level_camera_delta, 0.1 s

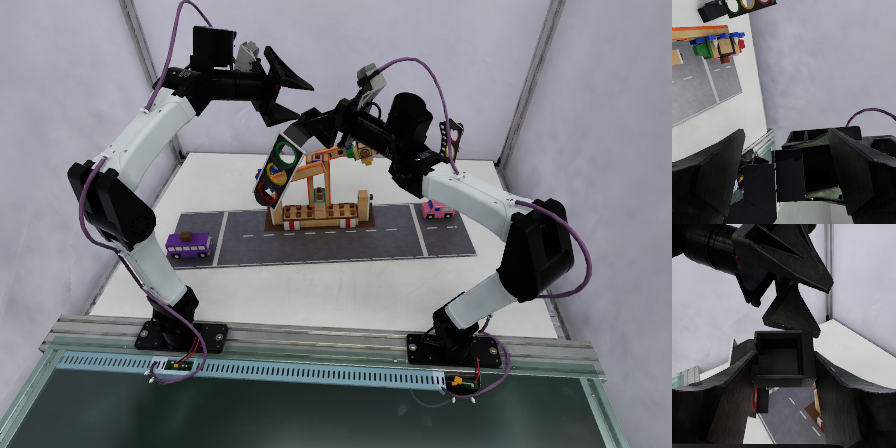R -43 400 732, -82 -24 51, 49 15 86, 48. L -80 388 794, 80 29 53, 42 -89 -14, 74. Camera 819, -1 69 73, 100 1 0

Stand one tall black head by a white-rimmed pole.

R501496497501498501455 L498509505498498502499
